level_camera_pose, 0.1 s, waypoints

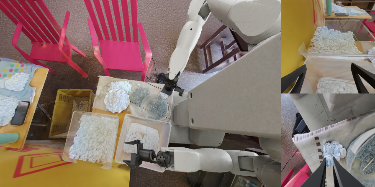R 200 814 218, 13 99 -10, -48 -2 -88, 13. L -83 694 -159, -93 36 6, 6 -1 100, 89. Camera 875, 0 97 25, 100 0 0
R550703305513599490452498412013 L479674210407536506506499600089

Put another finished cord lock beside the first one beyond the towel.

R531698299503598481449485415000
